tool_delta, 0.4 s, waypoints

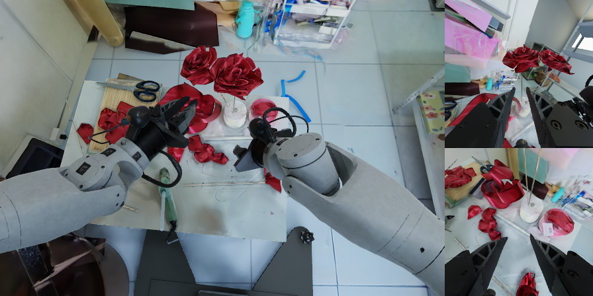R 61 665 241, -33 82 47, 82 0 57, 51. L -70 562 298, 59 21 78, 79 -34 -51, 27. Camera 734, 1 95 32, 100 -1 0

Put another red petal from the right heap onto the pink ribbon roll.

R482458496516501476499 L500500500500500500501
